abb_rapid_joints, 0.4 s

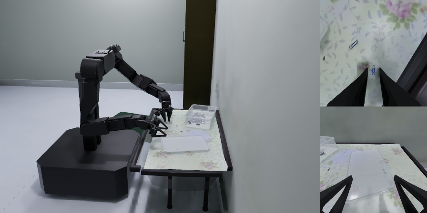R joints 5 5 -1 -106 -4 0 32, 438 -217 105, 93 1 -37, 2 -100 1, 99. L joints 35 -35 -58 86 45 -22 -64, 413 145 23, 14 -28 -95, -88 -47 1, 27. Camera 598 -1754 828, -12 93 -34, 99 12 0
T_ROB_R: MoveAbsJ [5.4,4.6,-0.7,-105.8,-4.0,-0.2,32.3], vmax, fine, tool0;
T_ROB_R: g_MoveTo 99.2;
T_ROB_L: MoveAbsJ [35.5,-34.7,-58.1,86.0,45.3,-21.6,-63.6], vmax, fine, tool0;
T_ROB_L: g_MoveTo 27.3;

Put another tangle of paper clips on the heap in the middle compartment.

T_ROB_R: MoveAbsJ [5.6,4.6,-0.8,-105.5,-4.1,-0.1,31.8], vmax, fine, tool0;
T_ROB_L: MoveAbsJ [36.2,-34.4,-59.2,83.9,44.9,-24.3,-62.4], vmax, fine, tool0;
T_ROB_L: g_MoveTo 27.5;
